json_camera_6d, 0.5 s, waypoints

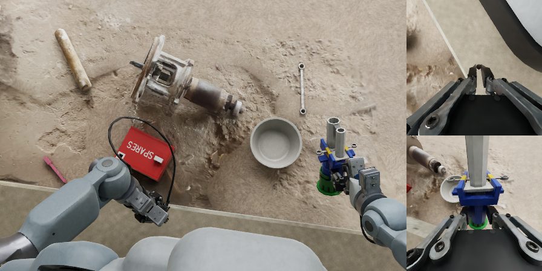R 385 93 1339, -10 -33 94, 98 -18 4, 34. L -111 247 1369, 39 48 78, -61 77 -17, 10. Camera 1551, 0 -21 -98
{"right": {"position": [0.385, 0.093, 1.339], "rotation": [-0.158, -0.926, -0.341, 0.982, -0.183, 0.041], "gripper": 0.034}, "left": {"position": [-0.111, 0.247, 1.369], "rotation": [0.687, 0.416, -0.597, -0.614, 0.771, -0.170], "gripper": 0.010}}

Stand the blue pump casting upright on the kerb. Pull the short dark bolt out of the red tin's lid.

{"right": {"position": [0.326, 0.112, 1.310], "rotation": [-0.436, -0.711, -0.552, 0.796, -0.590, 0.132], "gripper": 0.000}, "left": {"position": [-0.110, 0.248, 1.368], "rotation": [0.685, 0.416, -0.598, -0.611, 0.775, -0.162], "gripper": 0.000}}
